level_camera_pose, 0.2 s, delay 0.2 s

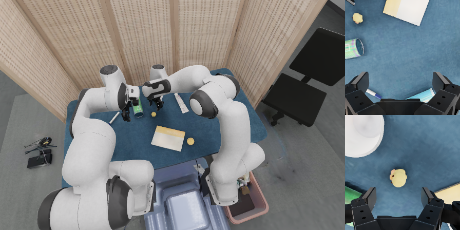R -145 1027 678, -16 97 -18, 75 0 -66, 61. L -250 812 496, 1 100 1, 8 0 -100, 85. Camera 1126, -1 86 51, 100 2 0
R464757419484597482575500434061 L437703374501600501508500400085

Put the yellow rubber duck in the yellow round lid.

R462765418484597482575500434061
